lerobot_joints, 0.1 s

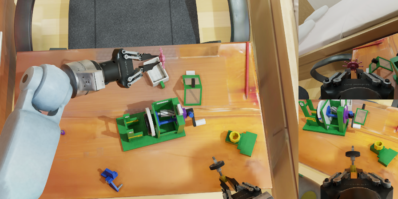R joints -9 32 -108 115 64 24 53, 224 -194 47, 57 24 -78, 38 -92 0, 14. L joints 47 -77 -12 -81 28 -12 52, 512 -40 148, 38 -79 -48, -86 -11 -50, 15. Camera 102 -2 1099, 31 -2 -95, -5 -100 0
{"right_j1.pos": -8.9, "right_j2.pos": 32.2, "right_j3.pos": -108.3, "right_j4.pos": 115.3, "right_j5.pos": 64.1, "right_j6.pos": 23.5, "right_j7.pos": 52.7, "right_grip.pos": 13, "left_j1.pos": 47.0, "left_j2.pos": -77.4, "left_j3.pos": -12.2, "left_j4.pos": -81.3, "left_j5.pos": 28.1, "left_j6.pos": -11.9, "left_j7.pos": 51.7, "left_grip.pos": 14}

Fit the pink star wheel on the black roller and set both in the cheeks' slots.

{"right_j1.pos": -8.9, "right_j2.pos": 32.2, "right_j3.pos": -108.3, "right_j4.pos": 115.3, "right_j5.pos": 64.1, "right_j6.pos": 23.5, "right_j7.pos": 52.7, "right_grip.pos": 4, "left_j1.pos": 45.5, "left_j2.pos": -77.3, "left_j3.pos": -12.9, "left_j4.pos": -82.4, "left_j5.pos": 34.5, "left_j6.pos": -12.5, "left_j7.pos": 57.8, "left_grip.pos": 0}
